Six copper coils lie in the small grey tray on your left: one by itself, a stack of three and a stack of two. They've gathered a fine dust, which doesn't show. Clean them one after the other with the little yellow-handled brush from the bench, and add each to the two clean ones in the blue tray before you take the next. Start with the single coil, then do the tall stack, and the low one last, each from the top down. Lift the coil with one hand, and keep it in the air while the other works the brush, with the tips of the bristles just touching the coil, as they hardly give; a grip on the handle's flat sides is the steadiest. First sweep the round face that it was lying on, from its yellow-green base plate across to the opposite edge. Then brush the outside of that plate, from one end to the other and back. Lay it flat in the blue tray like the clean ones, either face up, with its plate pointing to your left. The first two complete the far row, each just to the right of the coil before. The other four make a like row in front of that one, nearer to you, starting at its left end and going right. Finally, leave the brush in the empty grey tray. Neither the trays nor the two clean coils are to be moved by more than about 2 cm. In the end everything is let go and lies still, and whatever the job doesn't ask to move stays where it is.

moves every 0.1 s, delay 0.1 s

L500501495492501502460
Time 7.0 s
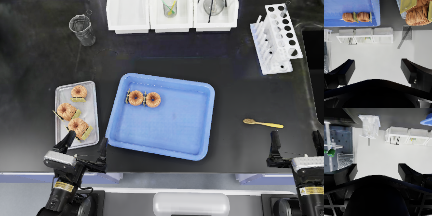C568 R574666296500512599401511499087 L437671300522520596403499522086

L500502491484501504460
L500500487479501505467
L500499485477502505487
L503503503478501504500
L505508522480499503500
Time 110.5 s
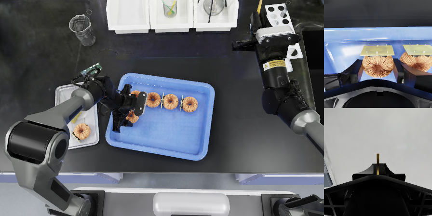C568 R551633364490491599401502490004 L462710326524597499521496598053

L497503496
L498503496
L498502496
L499502496
L499502496
L499502497
L499502497
L499502497
L499502497
L499502497
L499502498
L499502497
L499501497
L499501498
L499501498
L499501498
L500501498
L500501498
L500501498
hold
L500501498
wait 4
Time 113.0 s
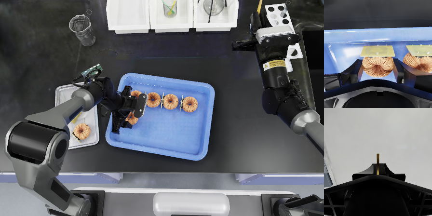C568 R551633364490491599401502490004 L462711325523597498522497597053

L501499502
L501499502500499500514
L501499502500499500511
L501484502500498499508
L502465506503497499500
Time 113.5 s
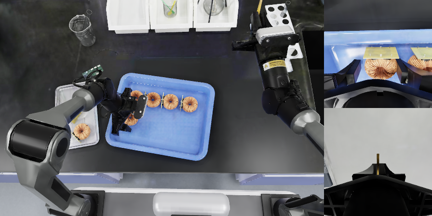C568 R551633364490491599401502490004 L461712323522597494522501598064

L502460507503497499500
L498460509504490499511
L494464509504483498511
L487472508505478498505
L483479507505476499500
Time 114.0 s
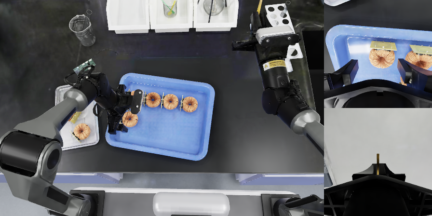C568 R551633364490491599401502490004 L459702322522597495510503599074

L480486504505476499500
L479490504505476499500
R488508499499497503498 L481491507506478499500
R475516498497494506498 L484491510507481499500
R466523497495492509498 L486491510507483499500
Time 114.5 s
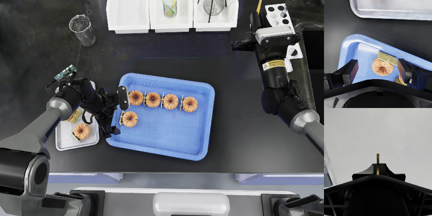C568 R550634364489491599401501489004 L450700320522598500479504598074

R474520497495494507498 L491492511507488500500
R475522495495494507498 L490492512507488500500
R474523494495494508498 L488492511507486500500
R469527492494493509498 L486492511508484500500
R477521494495495507498 L490493512507488500500
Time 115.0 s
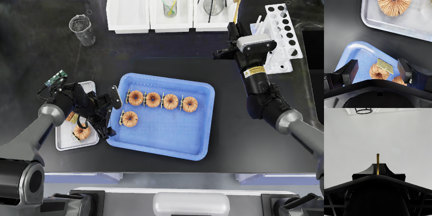C568 R536641363479495598403492478004 L444699318520598504462504592074

R477521492494495507498 L490493512507488500500
R475522490494495508498 L488493512507487500500
R470525487493494509498 L485492511508485500500
R478520490495495507498 L489492512507488500500
R479519488495495506498 L488493512507488500500
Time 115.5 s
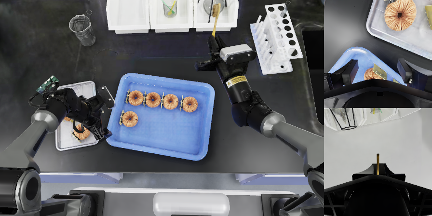C568 R524650359470500595406481470004 L439699317518598508446503584074

R477521486494495506498 L487493512507487500500
R471524483493494507498 L484493511507485501500
R479519487494496506498 L488493513508488501500
R480519486494496506498 L487493513508488501500
R479520484494495506498 L486493513507487501500
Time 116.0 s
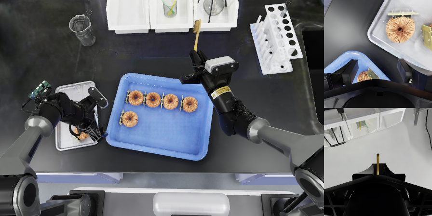C568 R512658354462504592411472464004 L434699316516598511433503575074

R474524480493494507498 L483493512507485501500
R481519484494496505498 L487493513507488501500
R482518483494496505498 L486493512507488501500
R481519480494496505498 L485493512508487501500
R477523477493495506498 L482493512508485502500
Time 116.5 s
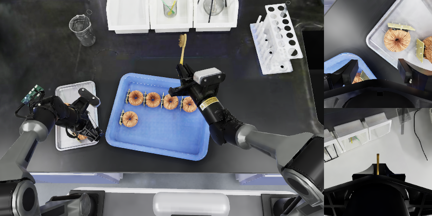C568 R502665347455509589416463460004 L429699314514598513422502562074

R484518482494496504498 L486493513507489502500
R485518480494496504498 L483494513507489502500
R484519478494496505498 L480495512507489501500
R482520476493496505498 L478495511507488501500
R485517479494496504498 L481495512507490502500
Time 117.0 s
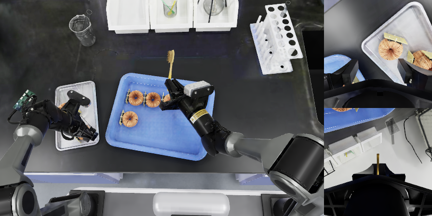C568 R493674339448513584421455458004 L423699313511598515413502549074

R486509488496498503498 L486498513507493502500
R487503495 L488501514507496502500
R487499499 L489502514507498502500
R487496501 L491501514507499502500
R490497501 L492501514506499502500
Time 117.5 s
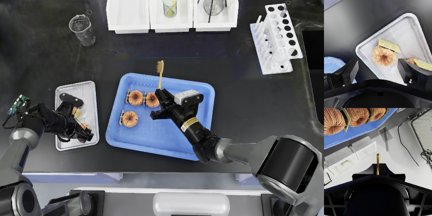C568 R486677334444514582424451457004 L419700312509598517410501543074

R491499500 L493501515506498501500
R492499500 L494501515506498501500
R492498500 L494501515506498501500
R492498500 L494501515506499501500
R494497500 L494501515506499501500
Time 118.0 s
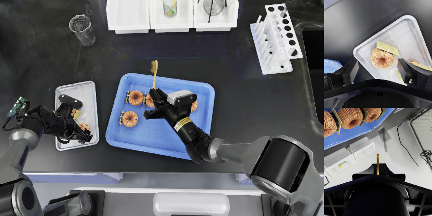C568 R481677334445514582424451457004 L418702312509598518409501542074

R497497499 L494499515506499501500
R499497499 L495498515505499502500
R500497499 L495497515505499502500
R500497499 L496497515505498501500
R500497499 L495497515506499502500
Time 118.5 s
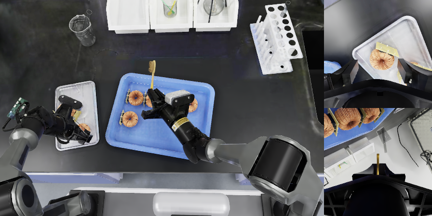C568 R480678335445515582424451458004 L417703312509598518409501542074

R500497499 L496496513505499502500
R501496500 L497496511504499501500
R501496500 L498497507
R501496500 L499498504
R501497500 L500499502
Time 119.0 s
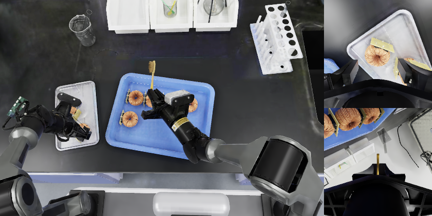C568 R480678334445515582424451458004 L416702315508597522409498541074

hold
hold
hold
hold
L500506500
L500512500
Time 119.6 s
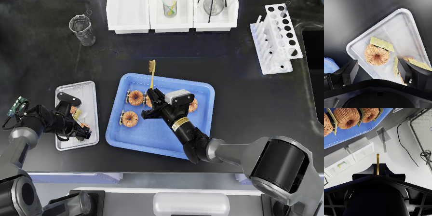C568 R480677334445515582424451458004 L416702315508597522409498541074

L500511499
L501513497
L501514495
L501514495
L502511494
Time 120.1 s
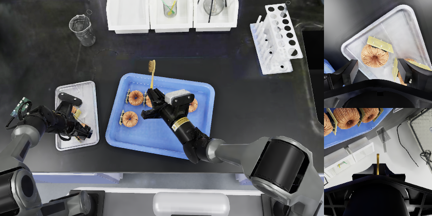C568 R480677334445515582424451458004 L416706317507597524408497540074

L502510494
L501510494
L501512494
L501512494
L502509494
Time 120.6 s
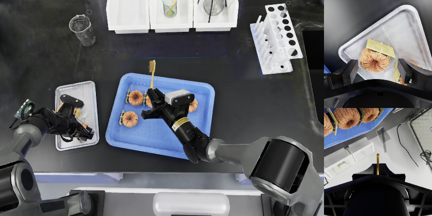C568 R480677334445515582424451458004 L416709317508597524408497540074

L502506494
L502504494
L502504494
L501504494
L501503495
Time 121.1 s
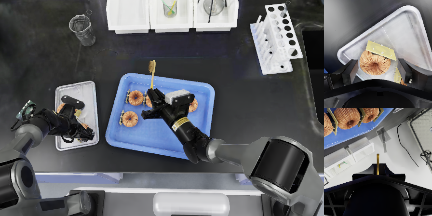C568 R480677334445515582424451458004 L416710316508597523409497540074

L501501497
hold
hold
hold
L500500499500500500460
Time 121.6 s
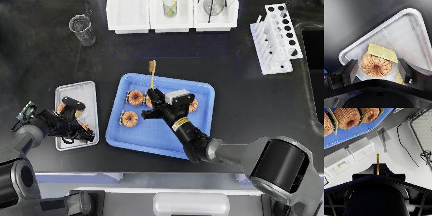C568 R480677334445515582424451458004 L416711315508597523409498541074

L500500500500500500460
L500500500500500500460
L500500500500500500460
L500500500500500500460
L500500500500500500460
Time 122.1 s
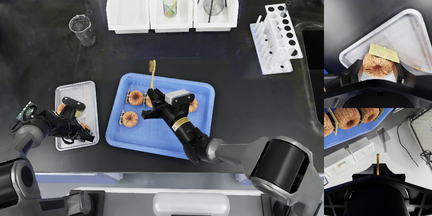C568 R480677334445515582424451458004 L416711315508597523409498541053

L502482500499498498490
L504465499499495495490
L509455500499490490490
L512451503499486487490
L518456508499484485490
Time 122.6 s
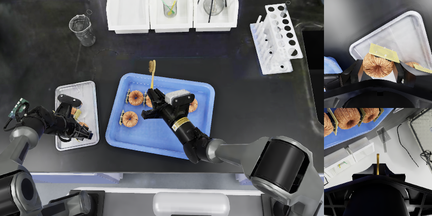C568 R480677334445515582424451458004 L418703314513597521407505535053

L522460512499482483490
L526466516499482482490
L529469519499482482490
L531471521499482482490
L533472522498482481490
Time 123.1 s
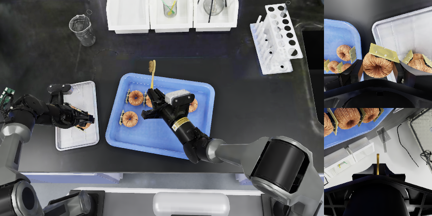C568 R480677334445515582424451458004 L425691319526594524404524511053

L534473522498482480490
L535473523498482480490
L535472523498483480490
L535471523498483480490
L535471523499483479490
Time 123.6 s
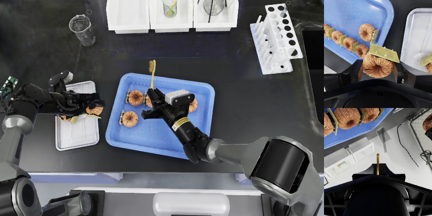C568 R480677334445515582424451458004 L436684327539587529412544485053

L536470523499483479490
L535469525499482479490
L535468526500482479490
L534466528501481480490
L534465528501481480490
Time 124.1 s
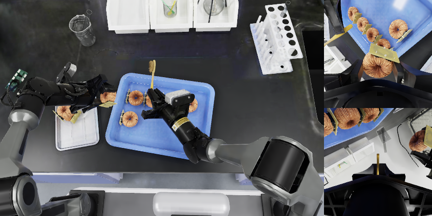C568 R480677334445515582424451458004 L448678333551579535430561463053

L534464528501481479490
L533464527501481478490
L531464526501482480490
L528465524502484482490
L524467521502487484490
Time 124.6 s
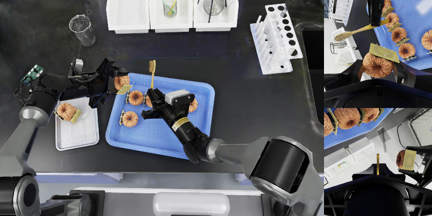C568 R480677334445515582424451458004 L458672341555570545453571448053

L517471516503491488490
L520468518503489486490
L525463521503486483490
L521465518503488485490
L513470513504493489490
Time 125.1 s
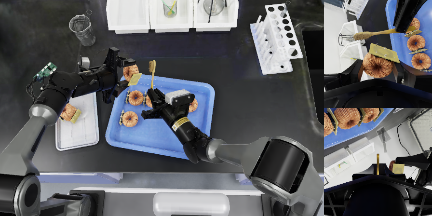C568 R480677334445515582424451458004 L466668346556563553475575439053

L507474509505497493490
L505476507505498495490
L505476506505499496490
L505475506505499496490
L504479504505499496490
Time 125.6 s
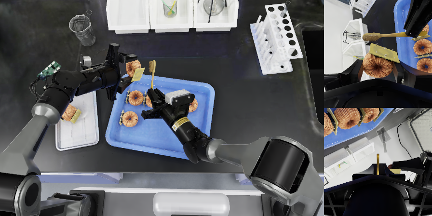C568 R480677334445515582424451458004 L468666349557560556480576438053

L503485502503500497490
L502490500
L501494500
L501497499
hold
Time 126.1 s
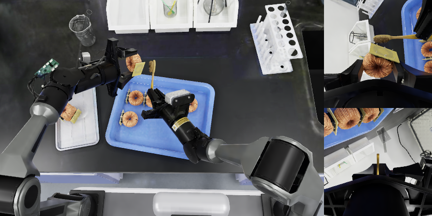C568 R480677334445515582424451458004 L469662350558557559484578440053

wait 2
R492496497502500497498 L500500499
R484493495503500495498
R482491493503500496498
R482490492
R487494494
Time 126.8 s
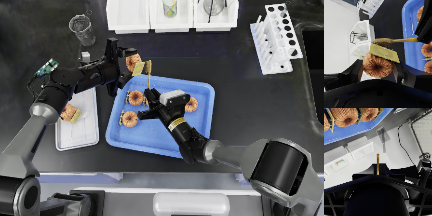C568 R477676333446515583421456457004 L469661350558556559484579440053

R491496497
R491496501
R489497504
R486497509
R484498513
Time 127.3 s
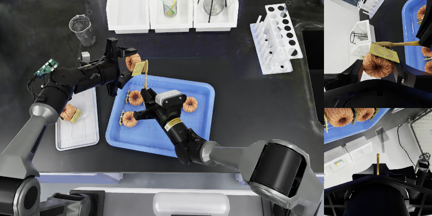C568 R475675334447516583421455458004 L469661350558556559484579441053

R483498515
R483498516
R484499516
R485499515
R486499513
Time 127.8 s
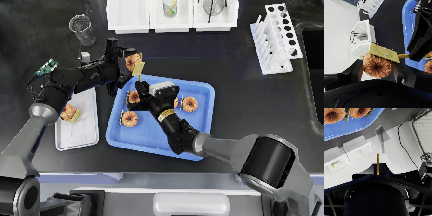C568 R471675341447516583421455458004 L469661350558556559484579441053

R487498512
R489497509
R490496507
R497499507
R502501509
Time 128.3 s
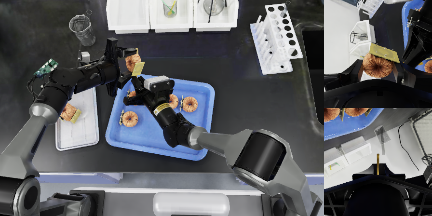C568 R468676345446516583421456458004 L469661350558556559484579441053

R514497514506498496498
R524492517511497491498
R528485517514496487498 L500501500487488487490
R527476516517496486498 L500501500474477475490
R520468513518495486498 L500501500464469465490
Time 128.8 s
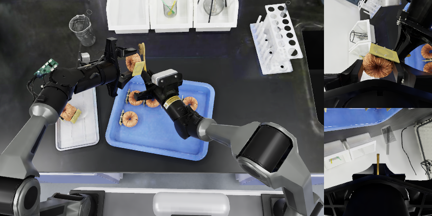C568 R476677351445515582418470451004 L469661350558557559492575435053

R516466510518495486498 L499501500461466462490
R513465507517496486498 L499501500461466462490
R511467505516496485498 L499501501460465461490
R510468505516496485498 L498501501460465461490
R510468506516496485498 L498501501460465461490
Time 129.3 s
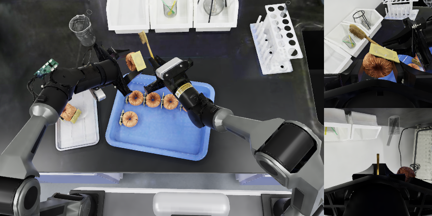C568 R482665355441508580419501441004 L470661348560557557556521420053

R510470506514497486498 L498501501472476473490
R508471505512498489498 L498501501485487485490
R506473505511498492498 L498501501494495494490
R503478504508499496498 L499502501498498498490
R503480504506500498498 L499502501498498498490
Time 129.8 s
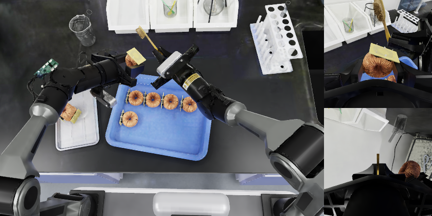C568 R486657357438507578426527438004 L471661348561556556575484436053

R503482504505500498498 L499502501498498498490
R503481504505500498498 L499501501498498498490
R503480505506500499498
R503480504506500499498
R503480504505500499498
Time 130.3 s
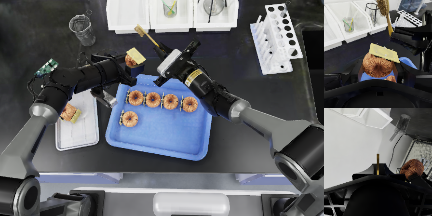C568 R487654358436507577430536439004 L471661348561556556575482437053

R503482504504500500498
R502485504517500484498
R501488503531500467498
R501489503541500455498
R501489503544500451498
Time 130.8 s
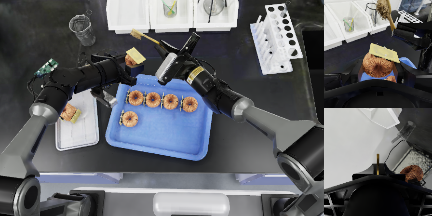C568 R487652358435506576446567448004 L471661348561556556576481437053

R501489503530501468498
R501489503515501486498
R501488503505501499498
R501488503501501503498
R501488503501502504498
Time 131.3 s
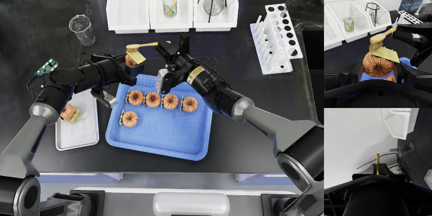C568 R487653358434507575480594473004 L471661348561556556576481437053

R501488503500502505498
R501490502500502504498
R500494501500501503498
R499497500
hold
